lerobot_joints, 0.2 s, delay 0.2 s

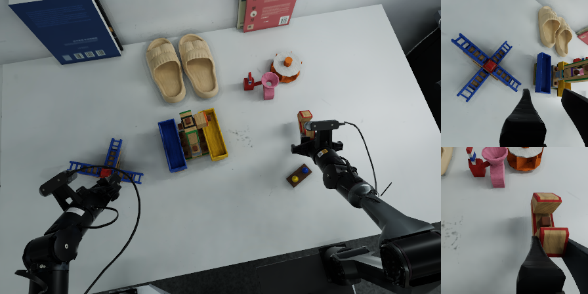R joints 1 88 -31 22 -10 -15, 358 -308 71, 70 -8 -71, -12 -99 0, 31. L joints 0 61 -49 -20 42 -12, 297 248 217, 63 -23 -74, 19 -88 44, 47. Camera 118 13 930, 29 -6 -96, -19 -98 0
{"right_j1.pos": 0.7, "right_j2.pos": 88.5, "right_j3.pos": -30.8, "right_j4.pos": 22.0, "right_j5.pos": -10.3, "right_j6.pos": -15.1, "right_grip.pos": 31, "left_j1.pos": -0.1, "left_j2.pos": 61.5, "left_j3.pos": -49.1, "left_j4.pos": -20.0, "left_j5.pos": 41.8, "left_j6.pos": -12.2, "left_grip.pos": 47}

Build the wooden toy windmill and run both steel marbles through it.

{"right_j1.pos": 8.5, "right_j2.pos": 88.4, "right_j3.pos": -45.3, "right_j4.pos": 22.3, "right_j5.pos": 0.2, "right_j6.pos": -13.3, "right_grip.pos": 18, "left_j1.pos": -0.1, "left_j2.pos": 61.5, "left_j3.pos": -49.1, "left_j4.pos": -20.0, "left_j5.pos": 41.8, "left_j6.pos": -12.2, "left_grip.pos": 47}
